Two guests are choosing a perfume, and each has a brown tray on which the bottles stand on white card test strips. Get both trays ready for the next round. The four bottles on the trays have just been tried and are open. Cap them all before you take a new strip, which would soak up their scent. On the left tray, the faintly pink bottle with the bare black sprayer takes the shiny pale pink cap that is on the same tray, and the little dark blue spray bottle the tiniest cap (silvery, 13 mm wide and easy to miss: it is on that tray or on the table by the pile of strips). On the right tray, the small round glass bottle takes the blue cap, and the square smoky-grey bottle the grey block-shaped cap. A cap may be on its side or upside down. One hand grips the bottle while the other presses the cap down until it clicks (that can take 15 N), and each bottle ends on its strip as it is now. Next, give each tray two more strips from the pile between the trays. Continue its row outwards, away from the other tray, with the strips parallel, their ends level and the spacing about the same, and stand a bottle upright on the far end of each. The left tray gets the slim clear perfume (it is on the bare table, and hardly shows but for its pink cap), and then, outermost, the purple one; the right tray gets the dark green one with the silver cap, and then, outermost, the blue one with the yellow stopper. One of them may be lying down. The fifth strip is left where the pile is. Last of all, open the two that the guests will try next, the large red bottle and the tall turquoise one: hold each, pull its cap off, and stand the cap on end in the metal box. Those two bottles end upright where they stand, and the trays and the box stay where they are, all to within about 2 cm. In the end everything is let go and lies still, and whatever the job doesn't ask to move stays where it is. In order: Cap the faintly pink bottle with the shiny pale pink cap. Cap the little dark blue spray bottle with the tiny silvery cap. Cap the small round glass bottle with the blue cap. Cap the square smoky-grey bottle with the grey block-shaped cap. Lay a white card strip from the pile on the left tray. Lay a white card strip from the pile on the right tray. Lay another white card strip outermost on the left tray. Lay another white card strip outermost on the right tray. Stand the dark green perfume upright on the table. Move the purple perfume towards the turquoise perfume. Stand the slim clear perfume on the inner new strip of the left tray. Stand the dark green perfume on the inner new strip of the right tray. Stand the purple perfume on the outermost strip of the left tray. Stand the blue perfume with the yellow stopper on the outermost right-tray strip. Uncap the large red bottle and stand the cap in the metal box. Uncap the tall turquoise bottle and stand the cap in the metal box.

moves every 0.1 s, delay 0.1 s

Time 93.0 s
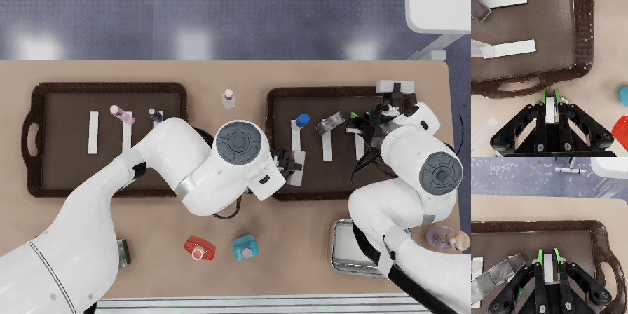C584 R583710298499586551600501500031e594589174 L514712265515599498487500401023e419606195

R496461498499499500500
R491467496498497499500 L500496500
R485473497497496499500 L500493500
R484479497498497500500 L500493500
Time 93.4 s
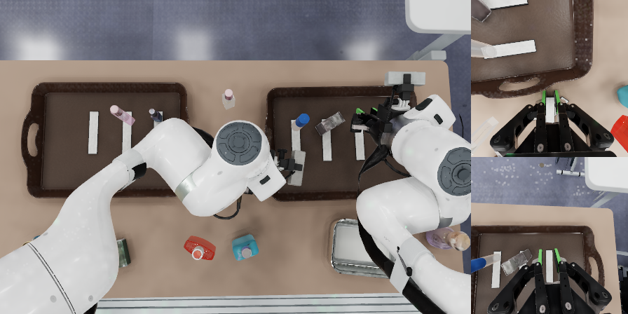C584 R579695297498587549600500504031e595585167 L514710265515599498487500401023e419605194

R483475496498496500500 L494484501500498501490
R479473494497495500500 L490474503500496500490
R472477493496494500500 L481469505500493500490
R473486493496494500500 L477473504499491500490
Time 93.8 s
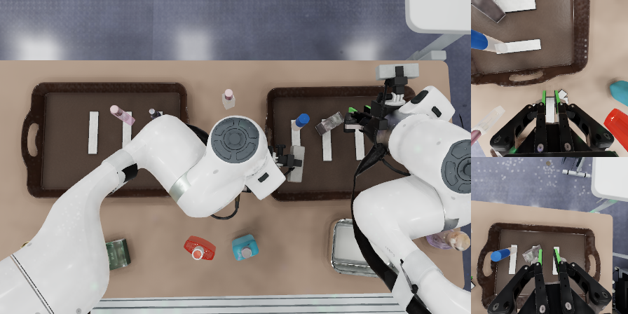C584 R569684294494589545599500511031e595583163 L510701267515599500493501400023e417601191

R485498496498496500500 L484487503499494500490
R482499497498496500500 L484490504500494500490
R475498495497494499500 L479491505500491500490
R466498493496492499500 L470490508500489500490
